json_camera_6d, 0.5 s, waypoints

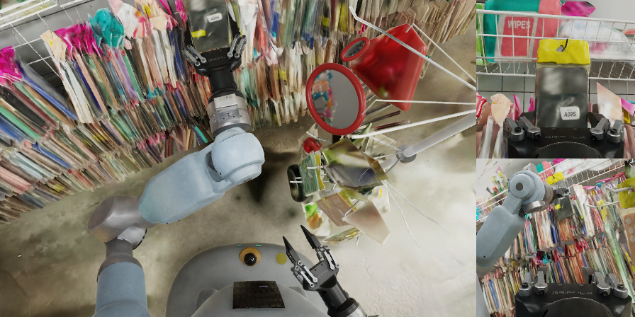R 127 171 837, -52 -83 19, 80 -41 44, 52. L -60 -284 759, -21 -95 24, 98 -21 1, 83. Camera 1536, 0 -22 -98
{"right": {"position": [0.127, 0.171, 0.837], "rotation": [0.288, -0.381, -0.879, 0.802, -0.406, 0.439], "gripper": 0.052}, "left": {"position": [-0.060, -0.284, 0.759], "rotation": [-0.042, -0.232, -0.972, 0.978, -0.209, 0.008], "gripper": 0.083}}

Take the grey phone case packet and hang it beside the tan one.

{"right": {"position": [0.127, 0.171, 0.838], "rotation": [0.288, -0.381, -0.879, 0.801, -0.407, 0.439], "gripper": 0.052}, "left": {"position": [-0.041, -0.244, 0.732], "rotation": [-0.039, -0.234, -0.971, 0.980, -0.199, 0.009], "gripper": 0.058}}
